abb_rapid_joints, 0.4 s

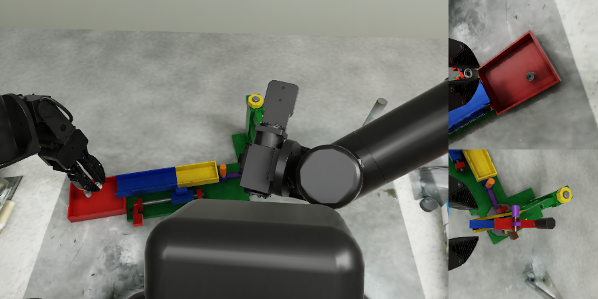R joints -124 -27 118 -145 -166 -43 -77, 380 -52 225, 52 -11 -85, -24 -97 -2, 36. L joints -137 68 -154 -106 -154 -2 61, 393 334 113, -8 -25 -97, 95 -30 0, 14. Camera -20 18 833, 59 2 -81, 4 -100 0
T_ROB_R: MoveAbsJ [-123.8,-27.0,118.1,-144.7,-165.7,-42.6,-77.5], vmax, fine, tool0;
T_ROB_R: g_MoveTo 35.6;
T_ROB_L: MoveAbsJ [-137.2,68.2,-154.5,-106.5,-154.2,-2.5,61.2], vmax, fine, tool0;
T_ROB_L: g_MoveTo 14.4;

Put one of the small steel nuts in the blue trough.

T_ROB_R: g_MoveTo 36.5;
T_ROB_L: MoveAbsJ [-130.0,56.8,-149.4,-96.3,-154.9,8.5,62.4], vmax, fine, tool0;
T_ROB_L: g_MoveTo 0.0;
